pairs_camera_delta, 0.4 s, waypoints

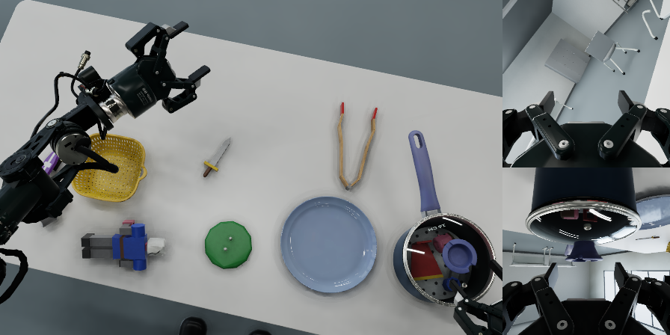R 377 181 815, -36 -62 70, -91 39 -12, 77. L -91 -208 817, 76 -61 22, 33 65 68, 88. Camera 992, 0 -28 -96

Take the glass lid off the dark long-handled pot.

R: position x=-2 y=-6 z=+7 rotation rx=-0.2 ry=-0.1 rz=+0.1 grip=-1
